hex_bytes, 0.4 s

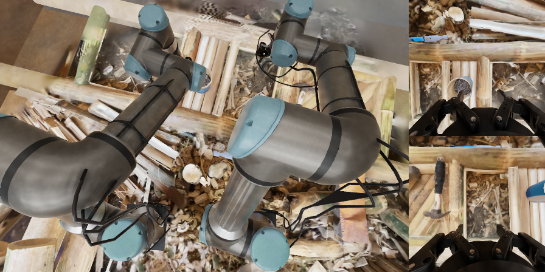R 264 827 510, 1 100 3, -96 0 26, 87. L -126 795 463, 7 99 8, -96 5 26, 87. Camera 1068, -2 97 23, 100 2 0

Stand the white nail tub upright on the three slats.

8008008008008008000037FE7F97FC7FF8077FE001
